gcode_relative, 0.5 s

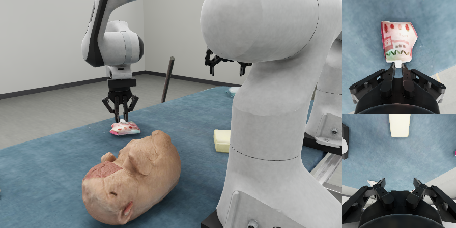R 305 -136 194, 27 -38 -89, 81 59 0, 85. L 602 78 24, 0 0 -100, 49 87 0, 17. Camera -160 654 346, 64 -71 -31, -74 -67 0

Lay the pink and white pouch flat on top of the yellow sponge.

T1 G91 G1 X16.4 Y-54.8 Z42.0 A0.0 B0.0 C0.0 S85.0
T2 G91 G1 X0.0 Y0.0 Z0.0 A0.0 B0.0 C0.0 S0.0
